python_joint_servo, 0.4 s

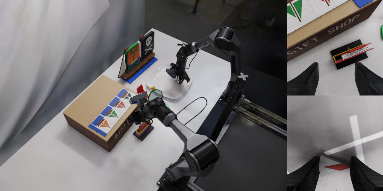R joints 9 111 -56 2 40 -64, 311 -242 18, 0 1 -100, 94 -33 0, 38. L joints -19 69 -50 0 50 7, 264 208 200, 42 -15 -90, -44 -90 -6, 47. Camera -109 693 1158, 36 -49 -79, -81 -59 0
right.servo_j([0.165, 1.932, -0.981, 0.032, 0.706, -1.110])
right.gripper.move(0.038)
left.servo_j([-0.335, 1.209, -0.873, -0.007, 0.879, 0.115])
left.gripper.move(0.047)

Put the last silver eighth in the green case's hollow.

right.servo_j([0.163, 1.891, -1.003, 0.030, 0.768, -1.109])
right.gripper.move(0.026)
